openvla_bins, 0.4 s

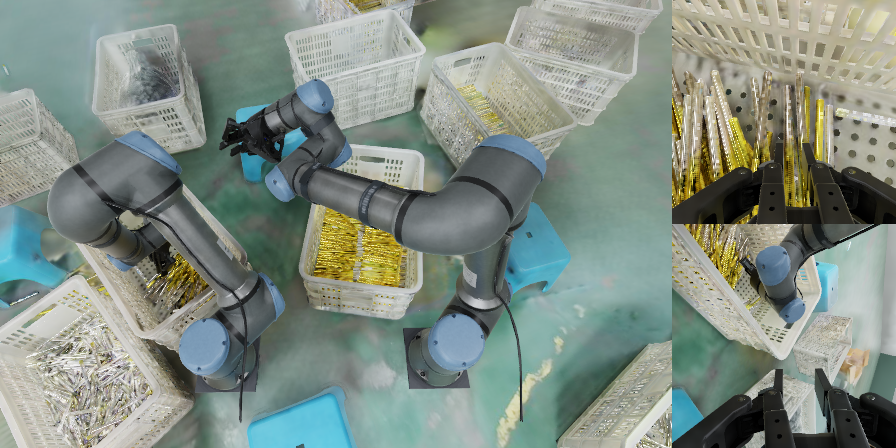R -282 -199 938, -80 26 54, -60 -32 -74, 30. L -616 167 1262, -18 82 54, -84 -41 34, 18. Camera 1230, -1 -49 -87

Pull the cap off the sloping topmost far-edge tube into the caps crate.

128 128 128 128 128 128 89 127 134 132 128 128 128 0
